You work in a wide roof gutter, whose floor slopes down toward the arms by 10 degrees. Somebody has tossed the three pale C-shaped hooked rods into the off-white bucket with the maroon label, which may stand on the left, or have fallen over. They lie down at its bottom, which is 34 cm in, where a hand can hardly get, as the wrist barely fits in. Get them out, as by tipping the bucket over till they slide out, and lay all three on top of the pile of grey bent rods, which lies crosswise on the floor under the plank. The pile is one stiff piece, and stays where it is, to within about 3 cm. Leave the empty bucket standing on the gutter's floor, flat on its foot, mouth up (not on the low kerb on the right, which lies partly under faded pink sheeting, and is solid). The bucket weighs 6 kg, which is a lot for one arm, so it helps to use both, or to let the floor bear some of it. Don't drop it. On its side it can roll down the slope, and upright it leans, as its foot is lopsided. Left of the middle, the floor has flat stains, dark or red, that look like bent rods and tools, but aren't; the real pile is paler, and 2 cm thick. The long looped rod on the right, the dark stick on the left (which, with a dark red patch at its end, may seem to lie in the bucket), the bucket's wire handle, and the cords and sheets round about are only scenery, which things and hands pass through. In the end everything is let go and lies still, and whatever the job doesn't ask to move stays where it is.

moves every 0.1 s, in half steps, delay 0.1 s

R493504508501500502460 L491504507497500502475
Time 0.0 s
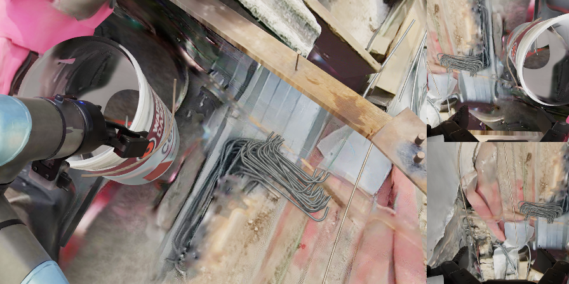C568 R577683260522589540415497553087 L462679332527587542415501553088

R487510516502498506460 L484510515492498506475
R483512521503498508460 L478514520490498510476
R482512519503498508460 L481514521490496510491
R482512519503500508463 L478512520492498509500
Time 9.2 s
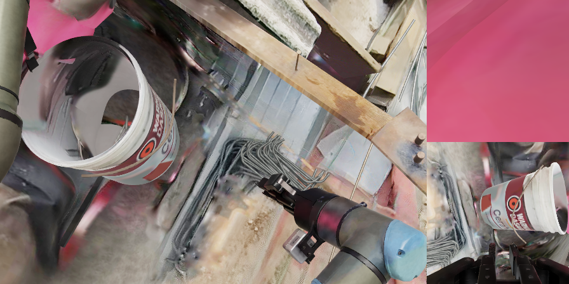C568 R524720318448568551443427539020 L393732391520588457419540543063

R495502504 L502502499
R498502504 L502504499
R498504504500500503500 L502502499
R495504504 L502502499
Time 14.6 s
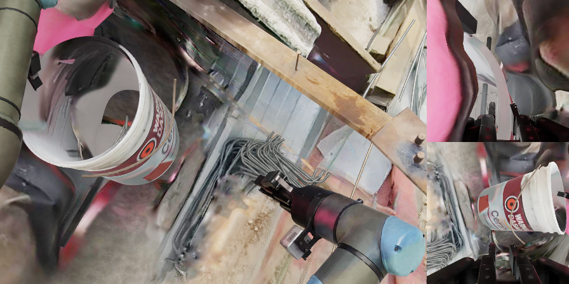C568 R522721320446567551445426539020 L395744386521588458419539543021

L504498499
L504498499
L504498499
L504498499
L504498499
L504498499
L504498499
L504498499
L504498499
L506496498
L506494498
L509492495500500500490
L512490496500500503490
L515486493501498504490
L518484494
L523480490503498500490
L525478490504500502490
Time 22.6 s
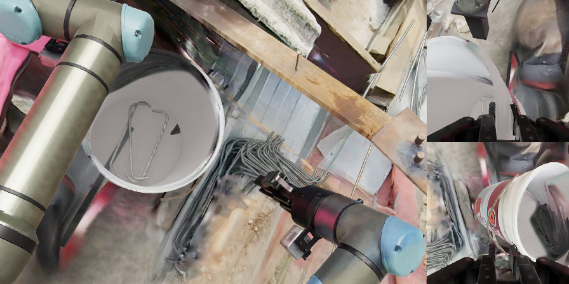C568 R522721320446567551445426539020 L435718363491594467406503535021

L529490485505498506490
L530490486505498506490
L528490488
L530490486501500504490
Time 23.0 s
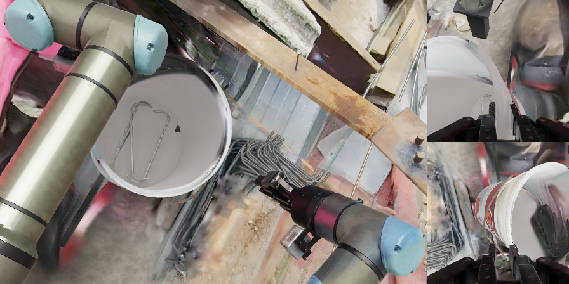C568 R522721320446567551445426539020 L440716361487594470406498534021

L530492486501500504490
L530492486505500506490
L528492488507500505490
L528492488505500506490
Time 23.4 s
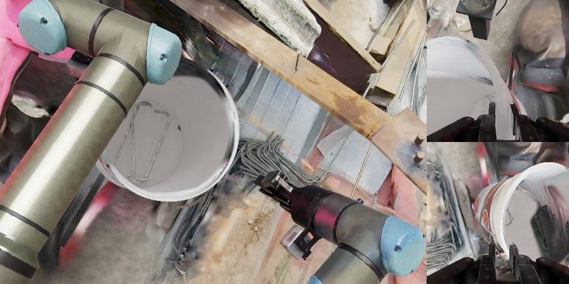C568 R522721320446567551445426539020 L445715358484594471406494534021

L530492489
L530492486501498504490
L530492486504498505490
L530492486505498506490
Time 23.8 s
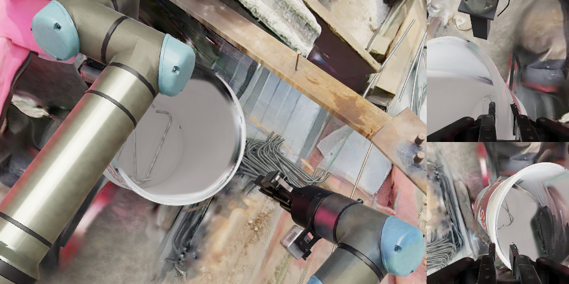C568 R522721320446567551445426539020 L450715356481594472406490532021

L528494488505500506490
L528494488504498505490
L530494486502498506490
L530494486502498506490
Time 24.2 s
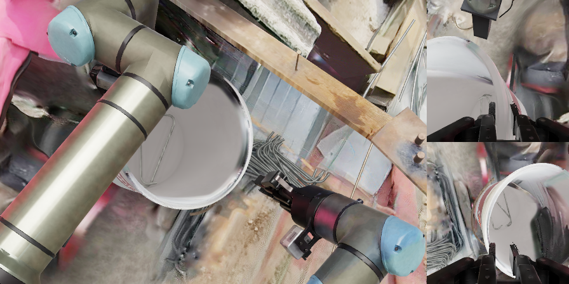C568 R522721320446567551445426539020 L455714353477594474406486531021

L530494486502500506490
L528494488507500505490
L530494489507500505490
L530494489505498506490
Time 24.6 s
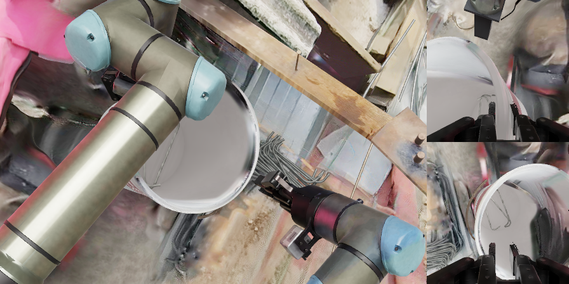C568 R522721320446567551445426539020 L460714351473593476407481530021

L530494489
L528496488502498506490
L528496488
L530498489505500506490
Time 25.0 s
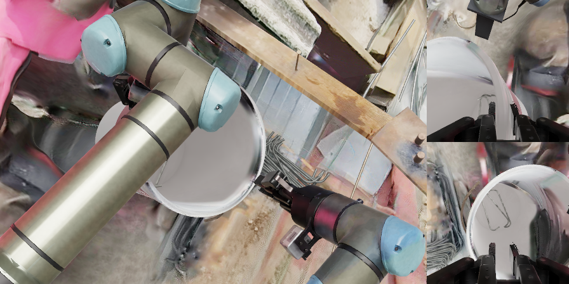C568 R522721320446567551445426539020 L465714349470592477407477529021

L530498489505500506490
L531498488505498506490
L528498488501498504490
L530498489501498504490
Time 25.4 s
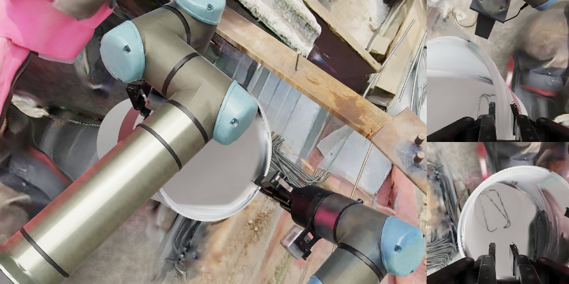C568 R522721320446567551445426539020 L469714347466592479408472527021

L531500488504500505490
L531500488505500506490
L530500489505500506490
L528500490502498506490
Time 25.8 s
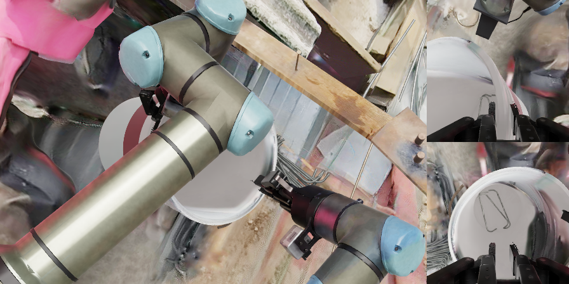C568 R522721320446567551445426539020 L475714344463591480409468527021

L528500490504498505490
L519500492
L518500494
L518500494502500503490
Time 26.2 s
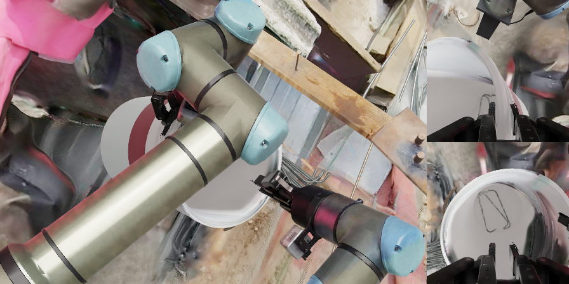C568 R522721320446567551445426539020 L478715343461590481410466525021

L521500494
L519500495501500504490
L515500496502500503490
L516500495
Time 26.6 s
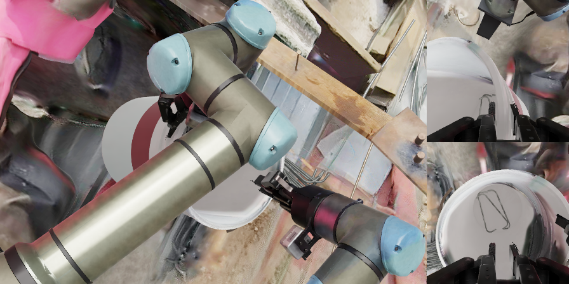C568 R522721320446567551445426539020 L481715342459589482410464525021

L513500494502500503490
L513500497
L513500497
L512500496501500502490
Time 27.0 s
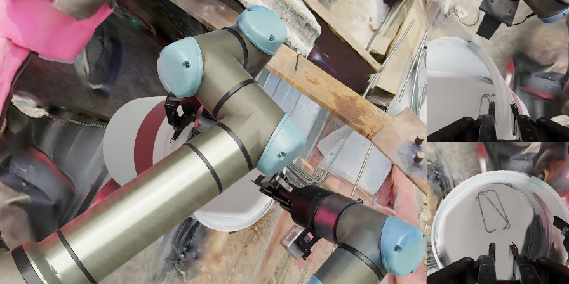C568 R522721320446567551445426539020 L483716341457589482411461524021

L512500496
L510500497501498502490
L509500498506500501490
L509500498
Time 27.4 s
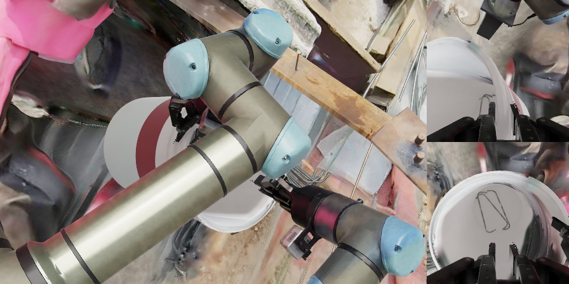C568 R522721320446567551445426539020 L485716340456588483411460523021

L507498499
L506498501498498501490
L507498499
L507498499
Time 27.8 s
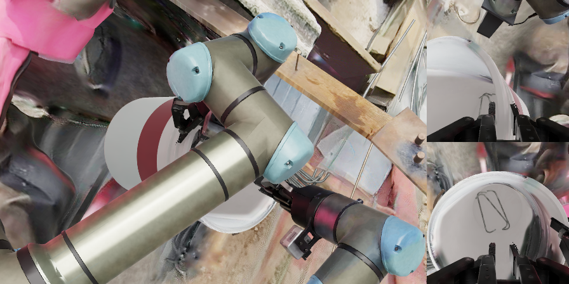C568 R522721320446567551445426539020 L486716340455588484412459523021

L506500498
L509500498502500499490
L509500498
L509500498503502500490
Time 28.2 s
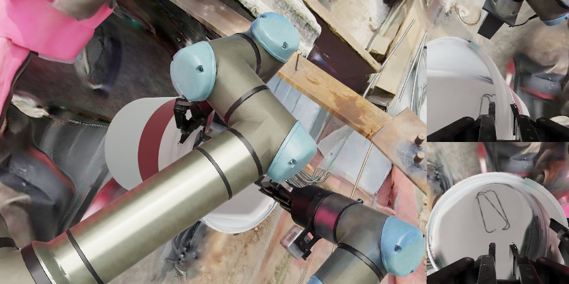C568 R522721320446567551445426539020 L487716339455588484411459522021

L506500498
L506500498
L504498499
L504498499
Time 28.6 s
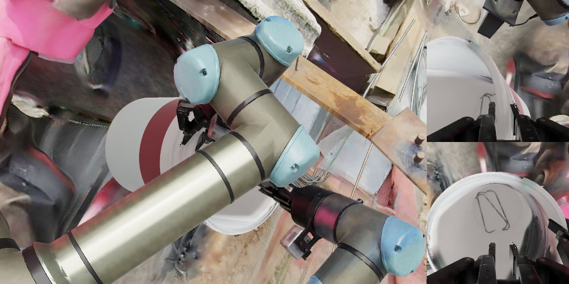C568 R522721320446567551445426539020 L488717339455588485412459523021

L503498500
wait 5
R492508503501496502500
R486518508501492502500
R480524511500488500500
R480524511499490498500
R482524512499490498500
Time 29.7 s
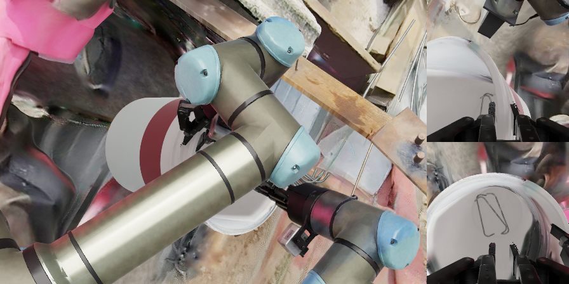C568 R519725321443567548443426536020 L488717339455588485412459523021

R482524512500490500500
R483524511500488500500
R486518508500492500500
R485520510500492500500
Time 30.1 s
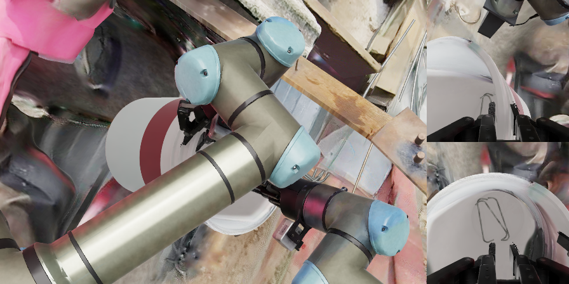C568 R516729323440567544441426532020 L488717339455588485412459523021

R483522511500492500500
R482526512500490500500
R483524511502490499500
R483524511502490499500
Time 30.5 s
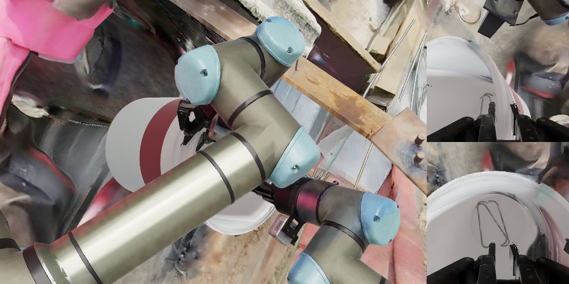C568 R513733325438567541439426529020 L488717339455588485412459523021

R482524512502490499500
R482524512499490498500
R485520510499492498500
R486520508500492500500
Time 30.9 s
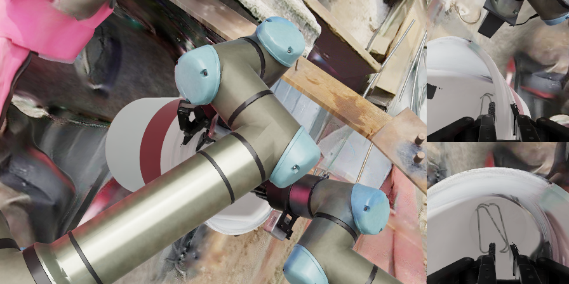C568 R510737327436567537437426525020 L488717339455588485412459523021

R485522510502490499500
R482524512502490499500
R482524512502490499500
R482524512502490499500
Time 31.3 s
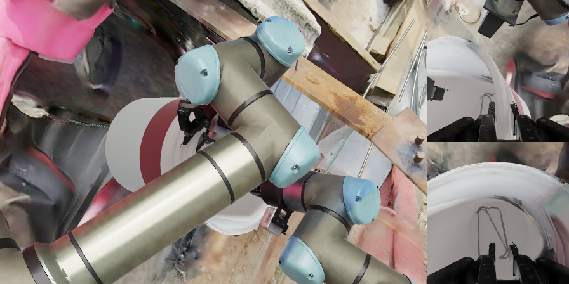C568 R506742329434567533435427521020 L488717339455588485412459523021

R483524514502490499500
R482524512502490499500
R486520508500492500500
R485520510500492500500
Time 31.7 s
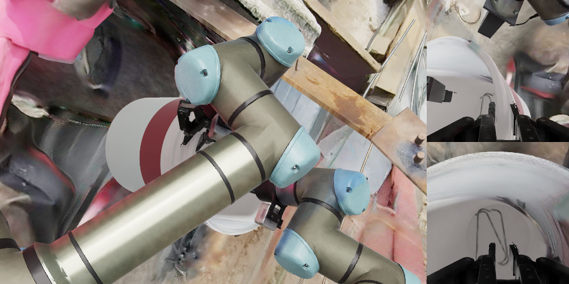C568 R503746331432567530434427516020 L488717339455588485412459523021

R486520511500492500500
R482524512502490499500
R483524511502490499500
R482526512502492499500
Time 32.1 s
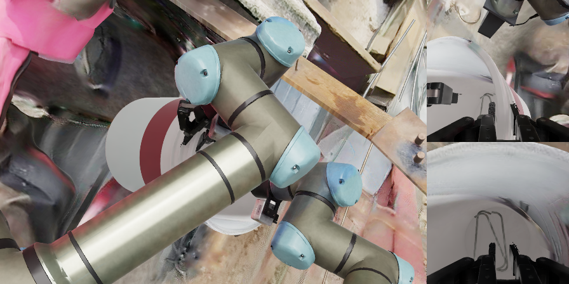C568 R500749333431568526433427512020 L488717339455588485412459523021

R483524511502492499500
R482524512502490499500
R486520508502492499500
R485520510502492499500
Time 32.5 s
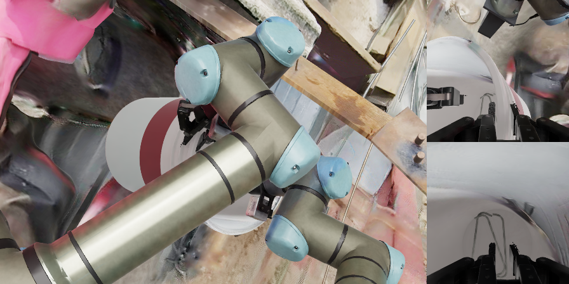C568 R496754335430568523432427507020 L488717339455588485412459523021

R485520510502492499500
R482524512502490499500
R483526511502492499500
R482526512503492500500
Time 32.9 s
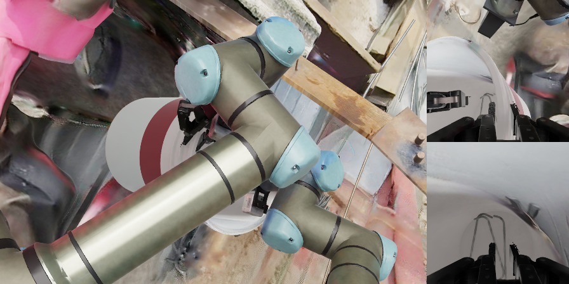C568 R493758337429568520431428503020 L488717339455588485412459523021

R482524512503492500500
R482524512503490500500
R488516507502494499500
R488518507502494499500
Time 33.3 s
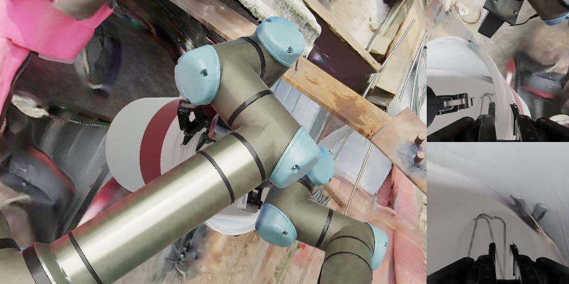C568 R490763339428568517431428498020 L488717339455588485412459523021

R486518508502494499500
R482524512502492499500
R483524511502492499500
R483526511502492499500
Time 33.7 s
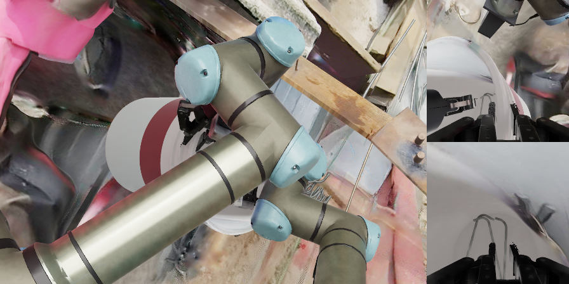C568 R487766340428568515431428495020 L488717339455588485412459523021

R483526511502490499500
R489516509502494499500
R488516507502494499500
R486518508503494500500
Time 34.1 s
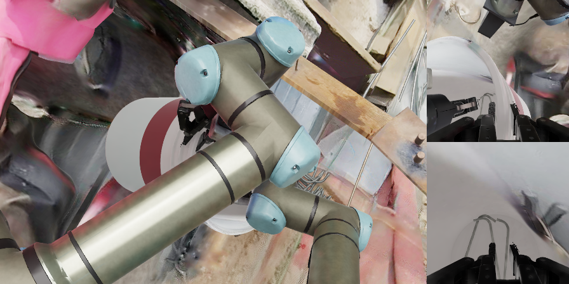C568 R485770342428568512431429491020 L488717339455588485412459523021

R480524511503492500500
R482524512503492500500
R482524512503492498500
R482526512503492498500
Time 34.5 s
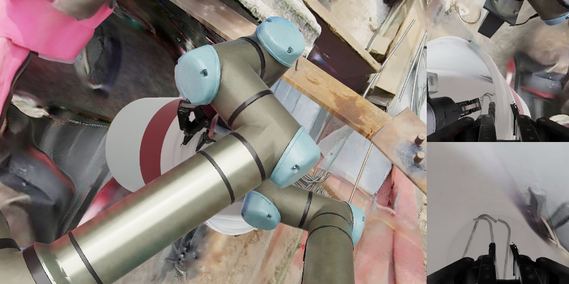C568 R481774344428568510431429486020 L488717339455588485412459523021

R488516507
R488516507502496499500
R487518510502496499500
R482526512503494500500
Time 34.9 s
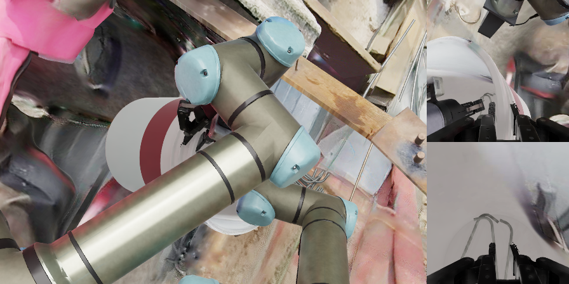C568 R479777345428569508431430483020 L488717339455588485412459523021

R482526512503494500500
R482524512503492500500
R480524513502492499500
R486518508
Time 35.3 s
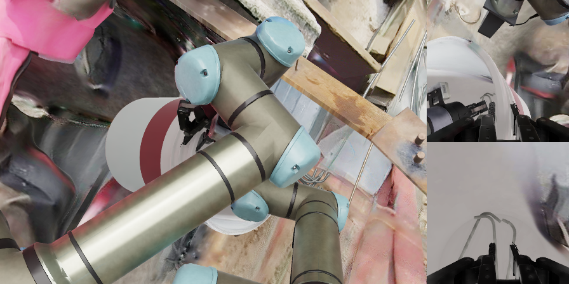C568 R475782348428569506432430479020 L488717339455588485412459523021

R485518507
R485518510502498499500
R482522512502496499500
R483522511
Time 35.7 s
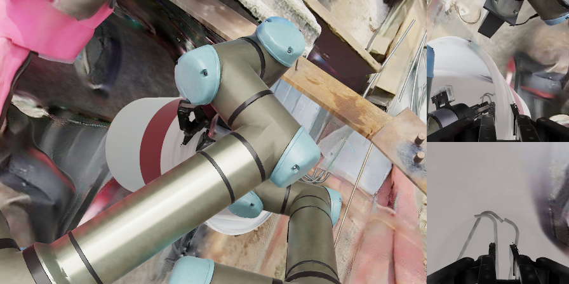C568 R472785349428569505432431477020 L488717339455588485412459523021

R485520510502496499500
R485518510
R486516508503496500500
R489514506
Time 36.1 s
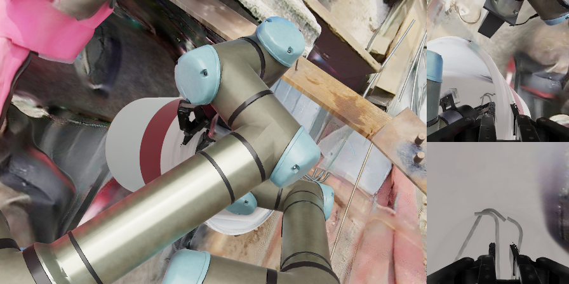C568 R470788351428570504432431475020 L488717339455588485412459523021

R489510506
R491510507
R492510506
R492510506
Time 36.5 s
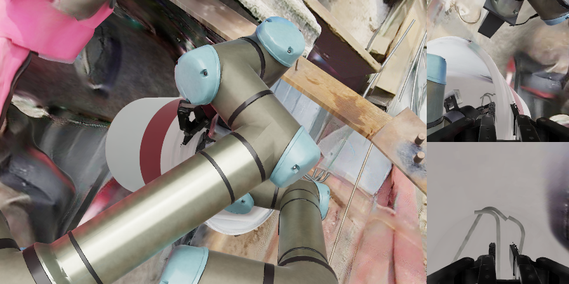C568 R468790352428569504432431474020 L488717339455588485412459523021

R491508505
R491508505
R494506505
R495506504
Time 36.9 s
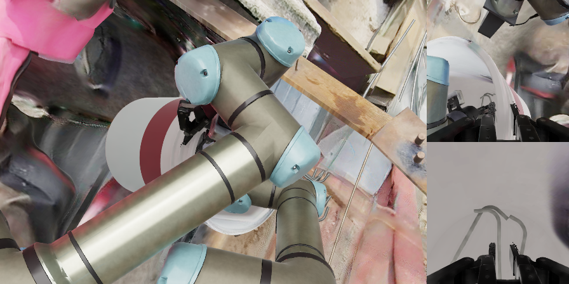C568 R466792353428569504432431474020 L488717339455588485412459523021

R495506504
R494506502
R495504504
R497504502
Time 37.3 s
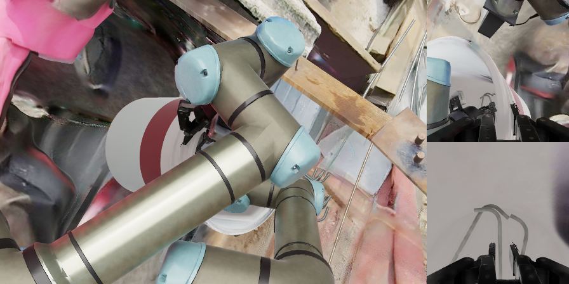C568 R465793353428569504432431474020 L488717339455588485412459523021

R497504502
R497504502
R497504502
R497504502
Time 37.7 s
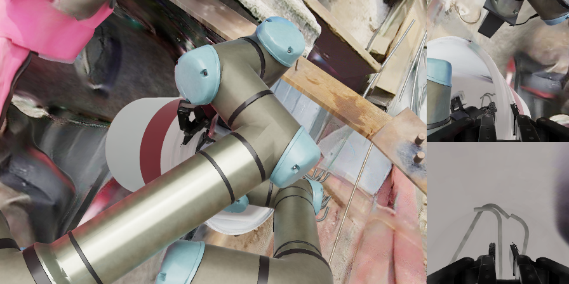C568 R465793353428569504432431474020 L488717339455588485412459523021

R497504502
R495504504
R495504504
R494504502
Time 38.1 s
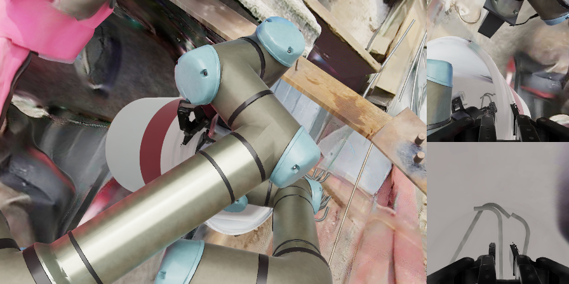C568 R464794354428569504432431474020 L488717339455588485412459523021

R497504502
hold
hold
hold
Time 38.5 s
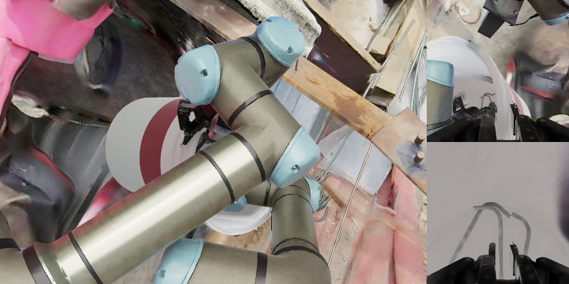C568 R464795354428569504432431474020 L488717339455588485412459523021

hold
R498502501
R497504500
R497504500
R497504500503500500500
R496506498
R496506498
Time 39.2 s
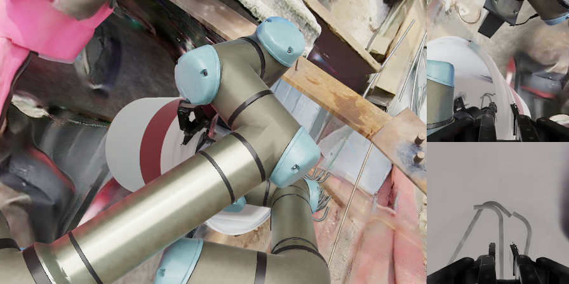C568 R463795354428569505432431473020 L488717339455588485412459523021

R496506498500502500500
R497504500
R496504498503502500500
R496506498
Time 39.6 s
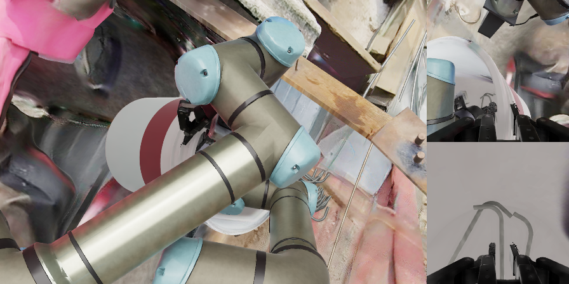C568 R462796354428569506432432473020 L488717339455588485412459523021

R496506498
R497506500501500502500
R497504500
R497504500
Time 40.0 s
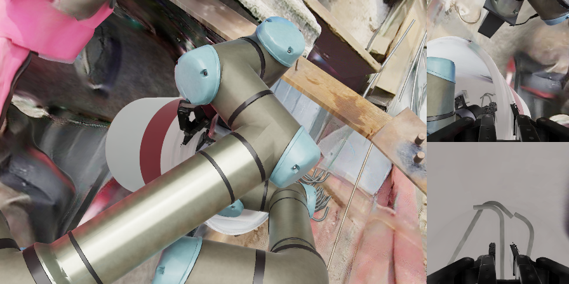C568 R462797354428569507432432473020 L488717339455588485412459523021

R497504500
R496504498
R497502500
R497502500
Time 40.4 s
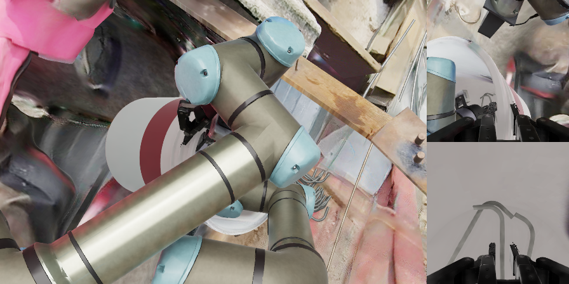C568 R461797354428568507432432473020 L488717339455588485412459523021

hold
hold
R500502500
hold
R497502500
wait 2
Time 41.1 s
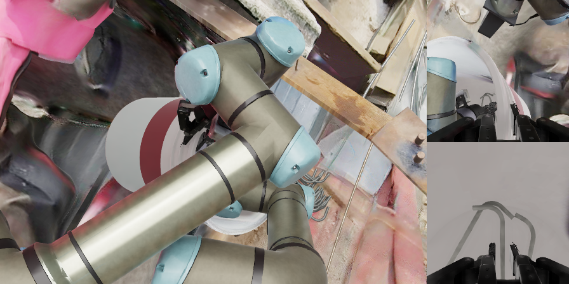C568 R461798354428568507432432473020 L488717339455588485412459523021

R500502500
hold
R498502501
R498502501
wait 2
R499502498
hold
R497502500
hold
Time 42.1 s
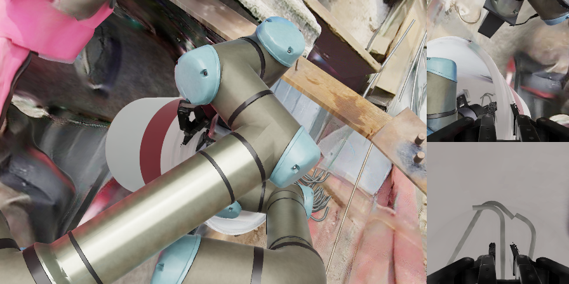C568 R460798354428568507432432473020 L488717339455588485412459523021

hold
R498500501
hold
R498502501
R500500500
hold
R502498499
R503498498
R502496496
R503496498
hold
